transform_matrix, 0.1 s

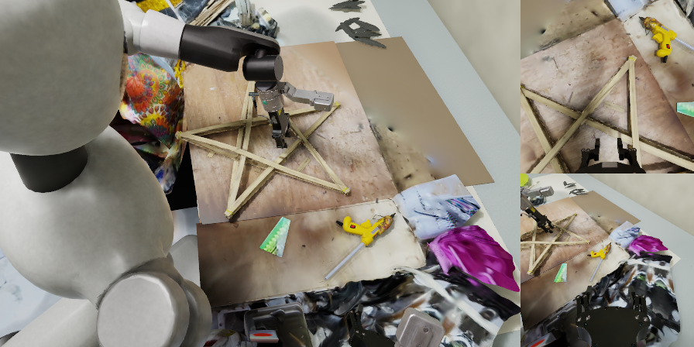R 252 -425 283, 74 31 -60, 39 -92 0, 69. L 498 53 84, 13 -26 -96, -86 -52 2, 34. Camera 51 -349 911, 33 38 -87, 75 -66 0
right matrix: 0.553 0.388 0.737 0.252 0.229 -0.922 0.314 -0.425 0.801 -0.005 -0.598 0.283; gripper: 0.069
left matrix: 0.499 -0.856 0.134 0.498 -0.816 -0.516 -0.258 0.053 0.291 0.019 -0.957 0.084; gripper: 0.034

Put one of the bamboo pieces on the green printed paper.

left matrix: 0.382 -0.920 0.091 0.502 -0.890 -0.393 -0.232 0.050 0.249 0.008 -0.968 0.083
